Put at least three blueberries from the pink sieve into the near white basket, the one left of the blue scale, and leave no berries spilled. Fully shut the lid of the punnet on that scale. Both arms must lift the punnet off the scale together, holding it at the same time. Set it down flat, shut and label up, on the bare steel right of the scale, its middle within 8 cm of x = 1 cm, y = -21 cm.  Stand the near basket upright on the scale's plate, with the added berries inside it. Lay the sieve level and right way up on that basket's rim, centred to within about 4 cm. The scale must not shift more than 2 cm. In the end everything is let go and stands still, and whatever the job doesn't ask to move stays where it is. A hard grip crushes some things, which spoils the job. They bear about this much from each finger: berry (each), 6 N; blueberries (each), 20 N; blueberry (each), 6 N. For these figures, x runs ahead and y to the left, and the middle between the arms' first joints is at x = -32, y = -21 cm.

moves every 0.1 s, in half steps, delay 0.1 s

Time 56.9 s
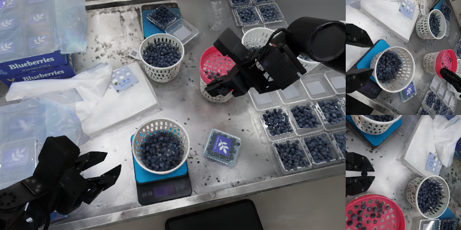C565 R530656340458586528556500583009e632598305 L465642282539577551578501438044e448522204

R428502376507476507500
R426506376505476507500
R423510382501482506500
R418512385501490504500
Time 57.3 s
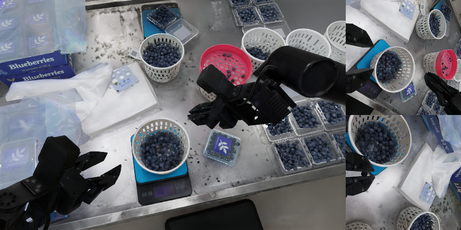C565 R516657317450583525543499590009e626605300 L465642282539577551578501438044e448522204

R418524397500494502500
R421536410
R442556452
R455572481
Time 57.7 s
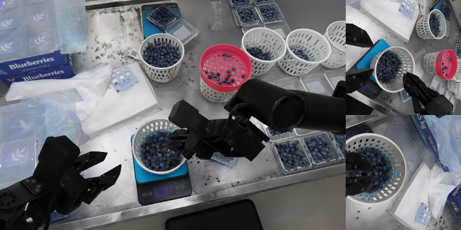C565 R500661300447581524539499592009e613611294 L465642282539577551578501438044e448522204

R469582504
R471582505
R474576507
R477572506
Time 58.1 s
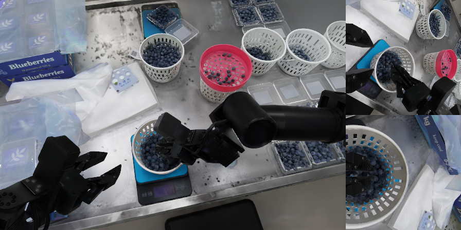C565 R493675301447581523539499592009e607612291 L465642282539577551578501438044e448522204

R487542502
R505516515507498495500
R501502506
hold
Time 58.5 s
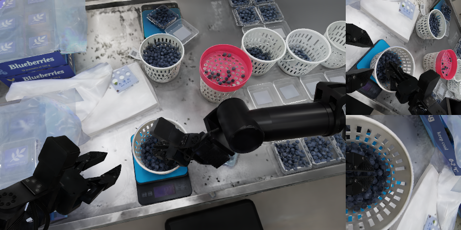C565 R490683301447582523539500592009e604607295 L465642282539577551578501438044e448522204

hold
hold
hold
R500500500500500500524
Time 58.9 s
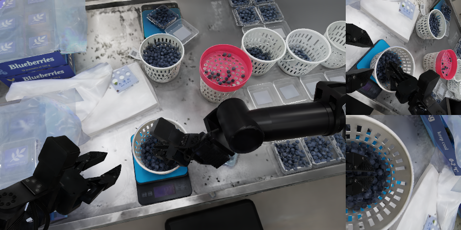C565 R490683301447582523539499592009e604607295 L465642282539577551578501438044e448522204

R500498500500500500524
R509476496500500500518
R520452492500500500507
R528424491
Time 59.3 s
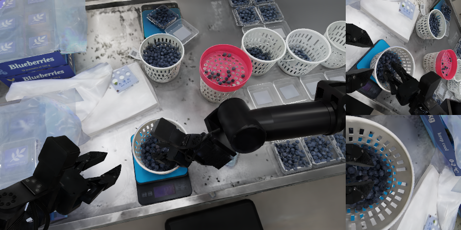C565 R491681300447582523539500592031e605607296 L465642282539577551578501438044e448522204

R534408490
R543406500
R550410514
R569438556
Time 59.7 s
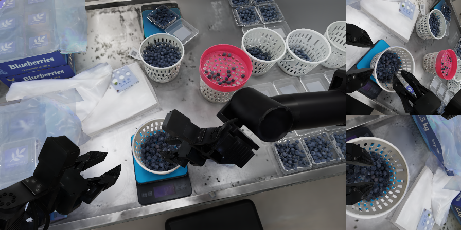C565 R498666298447582522539500592032e611605299 L465642282539577551578501438044e448522204

R579462588
R589482612502508498500e586478516
R587484612500512498500e576482508
R583488609496516499500
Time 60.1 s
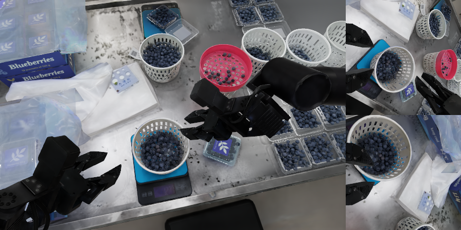C565 R515658315448582523541500591032e628599305 L465642282539577551578501438044e448522204

R584492614496520497500
R584492618496524497500
R582492615496524497500
R584494616495524495500
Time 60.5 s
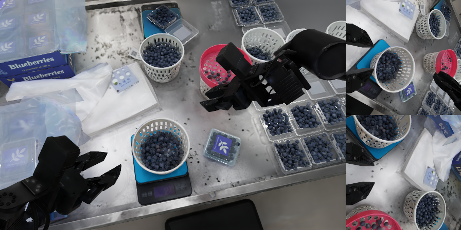C565 R531656336452584527553503585032e639594306 L465642282539577551578501438044e448522204

R582494615495524495500e522486500
R582492617496524497500e516488501
R581494611494526499500
R587498612494526497500
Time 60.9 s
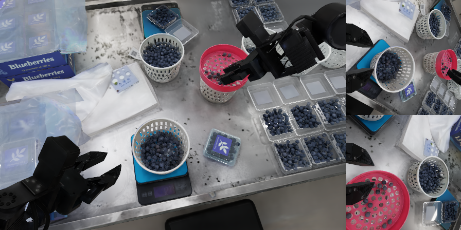C565 R547656358459586530566505575032e644590307 L465642282539577551578501438044e448522204

R584494616497524495500
R587506608497520495500
R585518598496516497500
R574530569498508498500
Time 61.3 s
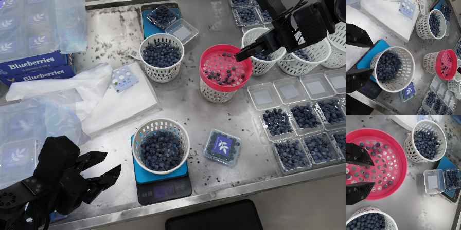C565 R563657380465588533576506564032e644585309 L465642282539577551578501438044e448522204

R561532552e500502498
R534522525e498508498
R509510504
R496502497
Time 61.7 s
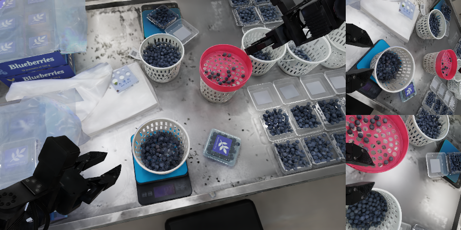C565 R573661389467588534578505563032e644584309 L465642282539577551578501438044e448522204

R498500498
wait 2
R493514503
R488528508498502502500
R484538509
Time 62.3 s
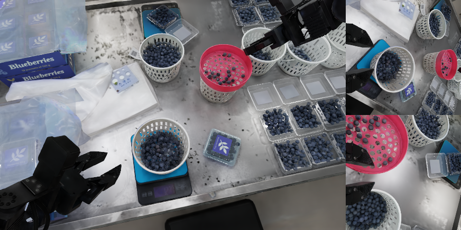C565 R572663389467588534578506562032e643585309 L465642282539577551578501438044e448522204

R488538510
R488536510
R488536512
R493524507
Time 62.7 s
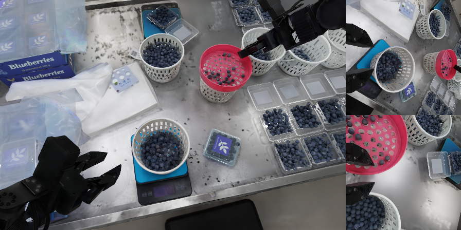C565 R569670392466588533578507562032e638586310 L465642282539577551578501438044e448522204

R498508502
hold
hold
hold
R502500500500500498468
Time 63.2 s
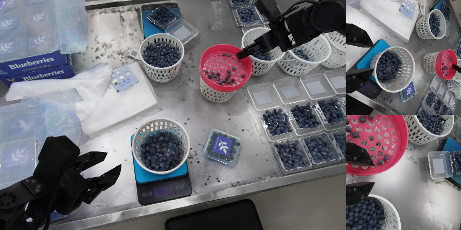C565 R569672392466588533578507562032e636587310 L465642282539577551578501438044e448522204

R502500500500500500468
R500500500500500500478
R500500500500500500495
R500500500500500500495
